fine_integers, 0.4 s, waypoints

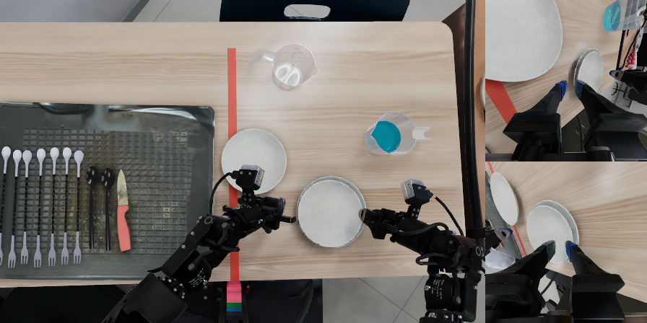R 246 -284 64, 26 46 -85, -12 -86 -50, 17. L 269 -99 61, 25 -63 -73, -10 -77 63, 14. Camera 295 11 857, 7 -4 -100, 1 -100 4
24640,-28434,6406,-26080,2571,-3074,1659,26919,-9875,6138,24210,-67,3531,1378

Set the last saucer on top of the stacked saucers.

33741,-17030,5804,-25754,1257,-4242,1580,34249,1862,5622,24793,1284,4387,1906
